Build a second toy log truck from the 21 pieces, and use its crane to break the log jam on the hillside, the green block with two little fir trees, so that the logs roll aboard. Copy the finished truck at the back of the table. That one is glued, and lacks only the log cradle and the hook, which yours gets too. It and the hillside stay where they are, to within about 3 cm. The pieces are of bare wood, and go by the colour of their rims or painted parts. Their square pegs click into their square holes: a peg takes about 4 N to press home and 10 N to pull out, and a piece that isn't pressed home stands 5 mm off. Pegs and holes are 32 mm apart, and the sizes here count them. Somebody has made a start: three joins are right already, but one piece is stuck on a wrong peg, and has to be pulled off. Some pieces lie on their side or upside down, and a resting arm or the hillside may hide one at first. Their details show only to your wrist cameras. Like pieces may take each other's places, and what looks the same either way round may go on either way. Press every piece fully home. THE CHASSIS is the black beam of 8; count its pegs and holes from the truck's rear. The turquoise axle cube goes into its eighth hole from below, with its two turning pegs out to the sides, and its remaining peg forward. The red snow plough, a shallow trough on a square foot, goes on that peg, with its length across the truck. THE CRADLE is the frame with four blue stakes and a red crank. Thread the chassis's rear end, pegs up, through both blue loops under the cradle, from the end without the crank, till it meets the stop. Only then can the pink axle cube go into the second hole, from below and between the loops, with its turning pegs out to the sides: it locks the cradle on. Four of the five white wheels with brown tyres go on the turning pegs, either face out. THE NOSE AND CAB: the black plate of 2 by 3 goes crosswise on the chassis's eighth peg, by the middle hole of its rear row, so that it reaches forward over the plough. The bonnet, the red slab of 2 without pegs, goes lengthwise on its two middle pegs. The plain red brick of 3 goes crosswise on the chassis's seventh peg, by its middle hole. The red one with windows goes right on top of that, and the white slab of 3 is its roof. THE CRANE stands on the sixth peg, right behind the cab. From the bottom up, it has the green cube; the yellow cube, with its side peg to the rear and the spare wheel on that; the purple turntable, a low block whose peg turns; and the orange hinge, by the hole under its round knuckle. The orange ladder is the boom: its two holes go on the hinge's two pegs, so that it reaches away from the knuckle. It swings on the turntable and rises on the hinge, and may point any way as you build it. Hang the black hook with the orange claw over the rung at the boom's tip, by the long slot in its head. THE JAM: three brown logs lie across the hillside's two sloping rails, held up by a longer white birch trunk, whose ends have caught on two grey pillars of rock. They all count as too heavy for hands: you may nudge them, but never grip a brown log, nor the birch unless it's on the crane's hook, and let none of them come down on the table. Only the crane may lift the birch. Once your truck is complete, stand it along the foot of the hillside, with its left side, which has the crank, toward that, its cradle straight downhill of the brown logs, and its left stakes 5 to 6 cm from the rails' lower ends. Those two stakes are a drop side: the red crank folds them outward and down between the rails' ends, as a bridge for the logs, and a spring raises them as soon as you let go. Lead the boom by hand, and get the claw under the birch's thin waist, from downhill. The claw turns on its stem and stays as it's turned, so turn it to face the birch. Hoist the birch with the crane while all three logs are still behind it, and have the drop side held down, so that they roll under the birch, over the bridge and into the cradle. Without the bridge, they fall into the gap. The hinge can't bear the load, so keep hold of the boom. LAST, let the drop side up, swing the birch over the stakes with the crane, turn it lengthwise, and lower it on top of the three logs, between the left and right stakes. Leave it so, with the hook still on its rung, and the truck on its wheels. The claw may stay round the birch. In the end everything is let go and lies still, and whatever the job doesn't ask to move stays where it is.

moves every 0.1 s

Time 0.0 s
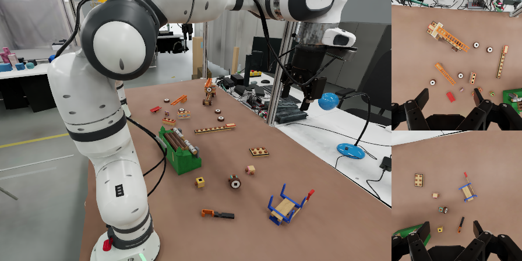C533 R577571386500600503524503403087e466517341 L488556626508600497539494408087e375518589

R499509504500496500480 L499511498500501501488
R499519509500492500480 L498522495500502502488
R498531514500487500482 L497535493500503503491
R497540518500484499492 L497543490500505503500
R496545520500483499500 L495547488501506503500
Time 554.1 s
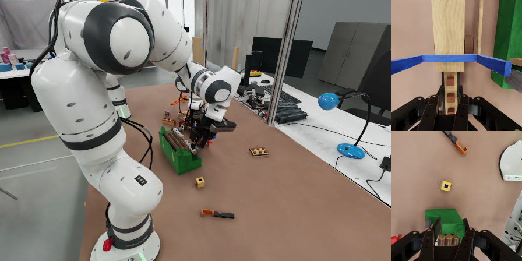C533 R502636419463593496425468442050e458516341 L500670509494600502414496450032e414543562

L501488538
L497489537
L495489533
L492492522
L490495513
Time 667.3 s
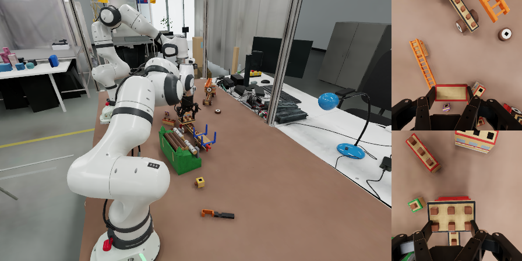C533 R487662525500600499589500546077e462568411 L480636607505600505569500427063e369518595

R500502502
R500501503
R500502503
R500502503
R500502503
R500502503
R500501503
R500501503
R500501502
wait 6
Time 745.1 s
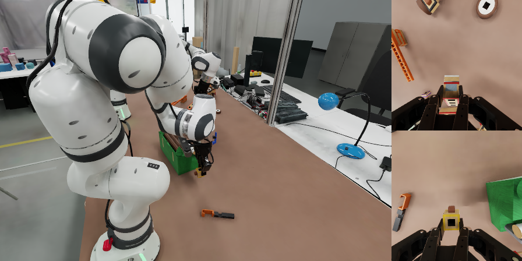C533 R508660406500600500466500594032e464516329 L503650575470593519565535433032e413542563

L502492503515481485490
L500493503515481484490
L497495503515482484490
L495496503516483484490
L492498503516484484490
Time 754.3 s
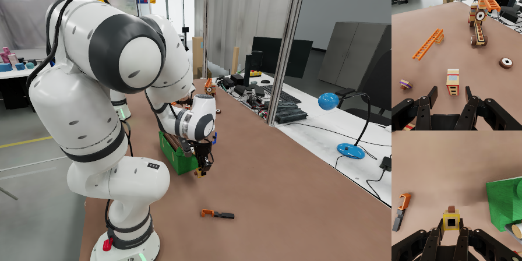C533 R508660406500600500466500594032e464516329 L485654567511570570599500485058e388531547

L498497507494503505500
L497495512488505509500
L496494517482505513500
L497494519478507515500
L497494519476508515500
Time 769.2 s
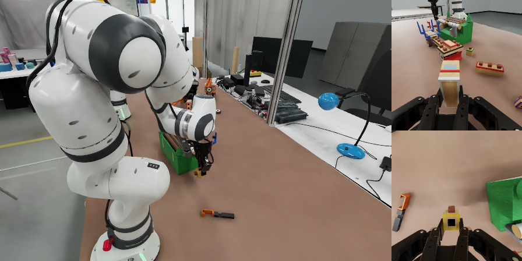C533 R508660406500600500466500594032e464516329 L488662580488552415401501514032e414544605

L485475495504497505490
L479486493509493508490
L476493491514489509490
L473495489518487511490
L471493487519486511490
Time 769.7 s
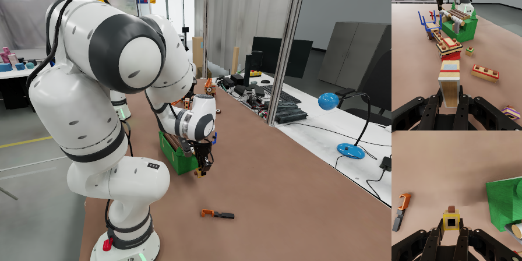C533 R508660406500600500466500594032e464516329 L483660578491562422401490504032e406535601

L470492487520486511490
L469492488520486511490
L469492490520486511490
L469493491520485511490
L470493491520485511490
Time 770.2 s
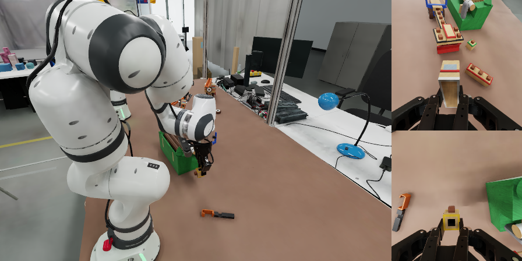C533 R508660406500600500466500594032e464516329 L475659574493579439404478483032e393525592

L471494491520485511490
L471494491520485511490
L472494491520485511490
L472494490520485510490
L473495490520485510490
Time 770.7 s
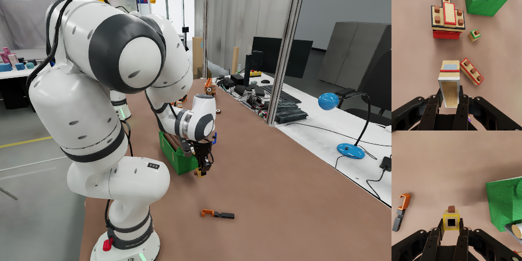C533 R508660406500600500466500594032e464516329 L465659571490591460412473460032e382520586

L473495490520485510490
L474495491519485510490
L474496491519485510490
L475496491519485510490
L475497491520485510490
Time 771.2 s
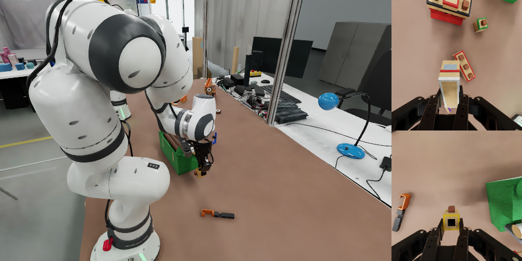C533 R508660406500600500466500594032e464516329 L457659568483597483424476439032e376518582

L474496491520485511490
L472495491519485512490
L471494492519485513490
L472494492520485513490
L475493492519485512490
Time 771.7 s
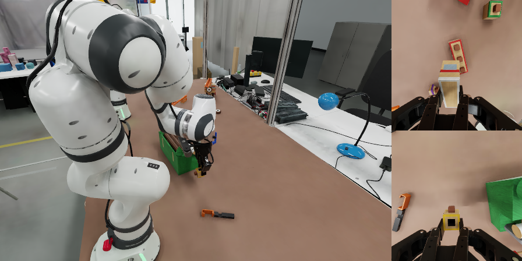C533 R508660406500600500466500594032e464516329 L447659565473596503439485422032e375518580

L484493494514489510490
L487495494513490509490
L489497496512491509490
L489498495511492509490
L491499494510493509490
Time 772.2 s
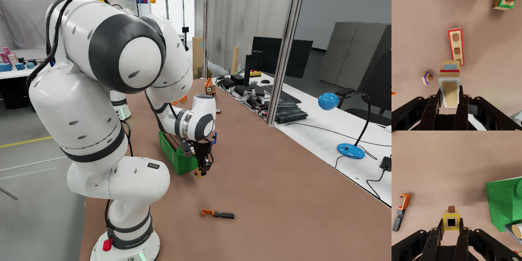C533 R508660406500600500466500594032e464516329 L441658563465593514450494414032e376518578

L492498494509493509490
L492498495509494509490
L494498496508495508490
L495498496507496507490
L496497496506496507490
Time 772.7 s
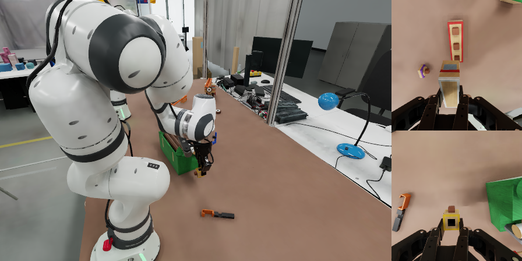C533 R508660406500600500466500594032e464516329 L438658562459589519455499410032e379519577

L497497497504497506490
L499497497503498505490
L500497498502499504490
L500496498502499504490
L500496498502500504490
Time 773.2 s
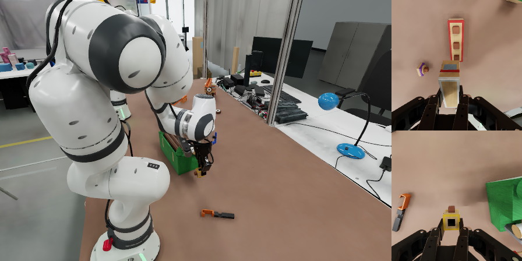C533 R508660406500600500466500594032e464516329 L438658562458589520457500410032e381519577

L500496498502500504490
L500496498502500504490
L499497498501500504490
L499497498501500504490
L499497498501500504490
L499497498501500504490
L499497498501500504490
L500497498501499504490
L501498498
hold
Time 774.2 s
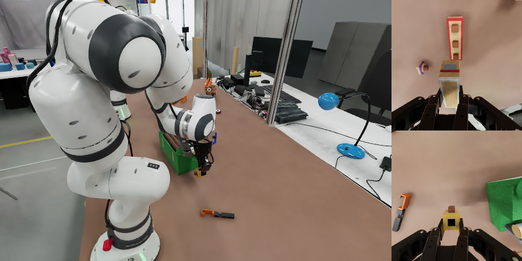C533 R508660406500600500466500594032e464516329 L438657562455587521457500410032e382520577

hold
hold
hold
hold
hold
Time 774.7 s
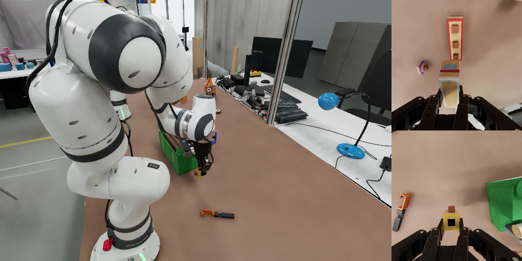C533 R508660406500600500466500594032e464516329 L438657561455587521458500409032e384520577

hold
L508503495
L516506490
L523510485
L526512483
L525513485
L522512488
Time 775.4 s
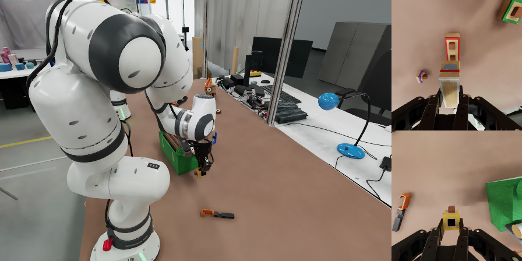C533 R508660406500600500466500594032e464516329 L445660556455587520458499409032e390523576

L519509491
L516507494
L512504496
L510503497
L509502498
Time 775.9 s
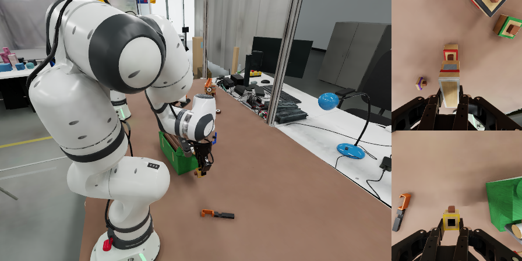C533 R508660406500600500466500594032e464516329 L449662553454587520459499409032e396526575

L507503499
L506505501
L504505502
L503505502
L503505502
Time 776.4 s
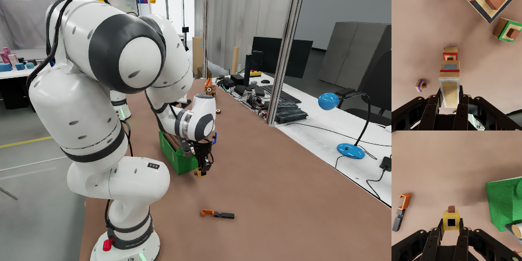C533 R508660406500600500466500594032e464516329 L450663553453586520459499409032e398527575

L503504502
L503503502
L504502502
L504502502
L504502501
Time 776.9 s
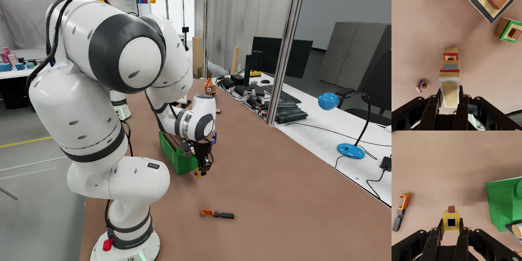C533 R508660406500600500466500594032e464516329 L450664553453586521458499409032e398528575

L503502501
L503502501
L503501501
L503501501
L503501501
L503501501
L502502501
L502502501
L502502500
L502502500
L502502500
L502502500
L502502500
L502502500
L501502500
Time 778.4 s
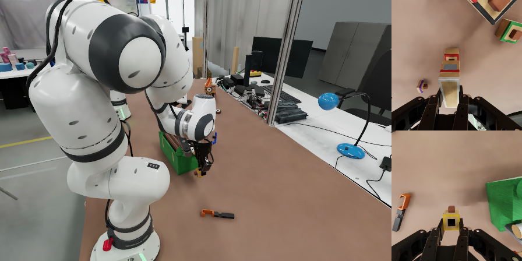C533 R508660406500600500466500594032e464516329 L451664553454586521458500409032e398528575

hold
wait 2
L499502500
L499503500
L499503501
L499502501
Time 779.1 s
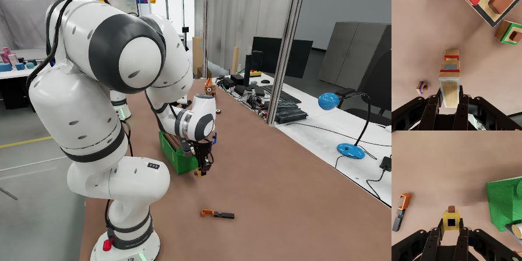C533 R508660406500600500466500594032e464516329 L451665553454587521458500409032e399528574

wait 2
L499501500
L499503500
L499503500
L498502500
L498501500
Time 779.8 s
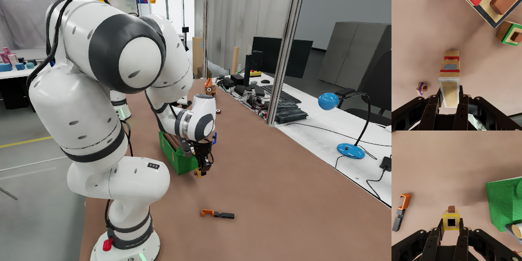C533 R508660406500600500466500594032e464516329 L451666553454587521458500409032e399528574

L499501501
L499500501
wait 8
L499502500
L499503500
L499503500
L499503500
L499503500
L499503500
L499503500
L499503500
L499503500
L499503500
L499503500
L499503500
L499503500
L499503500
L499503500
L499504500
L499506500
L499506500
L499506500
L499506500
L499506500
L499506500
L499506500
L499506500
L499506500
L499506500
L499506500
L499506500
L499506500
L499506500
L499502500
L499498500
L499495500
L499492500
L498490501
L498488501
L498488501
L498488500
L499488500
L499488500
L498489500
L497491500
L497492499
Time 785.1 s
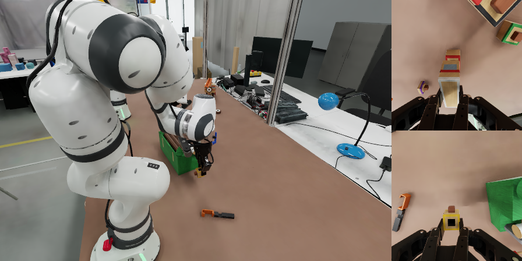C533 R508660406500600500466500594032e464516329 L451665553455587521458500409032e398527574

L497492499
L498492499
L498492499
L498492499
L498492499
L498492499
L498492499
L497494499
L497496499
L496497498
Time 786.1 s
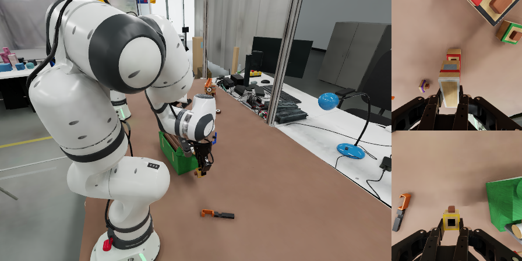C533 R508660406500600500466500594032e464516329 L452663554456587522458501409032e397527575

L496498498
L496498498
L497498498
L497498498
L498498498
L498499498
L498499498
L498499498
L499499498
L499499498
L499499498
L499499498
L499499498
L499499498
L500499498
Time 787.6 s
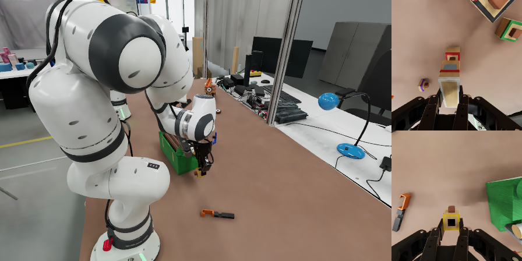C533 R508660406500600500466500594032e464516329 L451663553455587521458500409032e397527575

hold
L501501499
L501503499
L501504499
L501505499
L501506499
L501507499
L501507499
L501507499
L501507499
L501507499
L501506499
L502506499
L503504499
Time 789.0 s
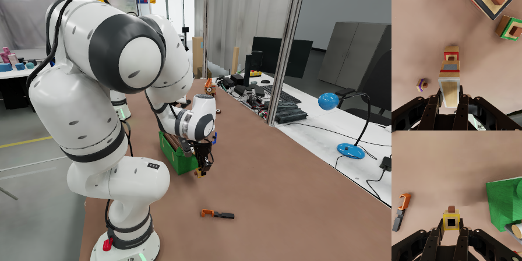C533 R508660406500600500466500594032e464516329 L450663553454586521458500409032e398527574

L504503499
L504503499
L504502499
L504502499
L504502499
L504502499
L504502499
L504502499
L504502499
L503502500
L502501500
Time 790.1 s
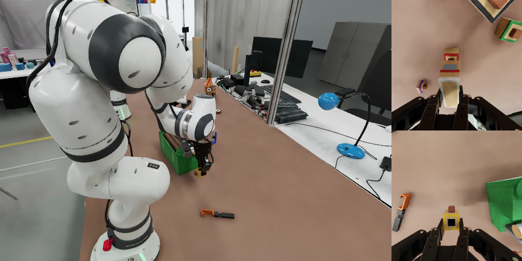C533 R508660406500600500466500594032e464516329 L450664553454587521458499409032e398527574

hold
hold
hold
hold
hold
hold
L501501500
hold
hold
hold
hold
hold
L501500501
L501500501
hold
hold
hold
hold
L500500502
hold
hold
hold
hold
hold
L500501501
L500502501
L500502500
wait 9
L500502499
L500503499
